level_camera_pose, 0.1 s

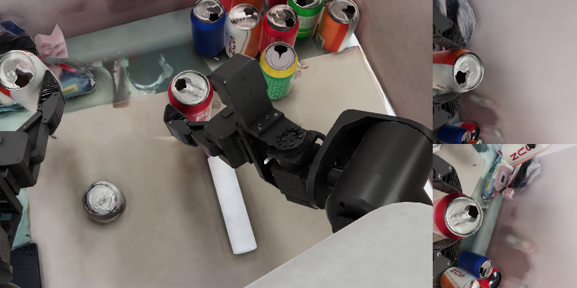R -42 688 333, -54 55 64, 76 -1 65, 62. L -262 620 330, -1 25 97, 100 0 1, 62. Camera 885, 0 94 35, 100 0 0
R490672333446555564576499565062 L435655332499525597600500501062

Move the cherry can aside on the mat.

R493666330447553566578500563022 L435655332499525597600500501021
